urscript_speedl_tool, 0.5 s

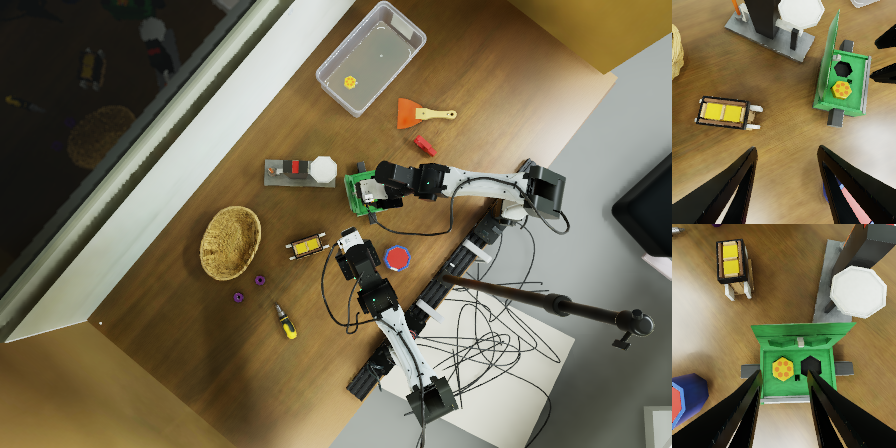R 99 1288 154, -55 83 -11, -18 1 98, 43. L 43 1276 10, -25 82 51, 90 0 45, 57. Camera 1424, 0 100 6, 100 0 0

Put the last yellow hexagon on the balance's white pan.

speedl(in_tool([-0.055, -0.009, 0.069, 0.02, -0.02, 0.00]), a=5) # right
rq_move(136) # right
speedl(in_tool([0.000, 0.000, 0.000, 0.00, 0.00, 0.00]), a=5) # left
rq_move(97) # left
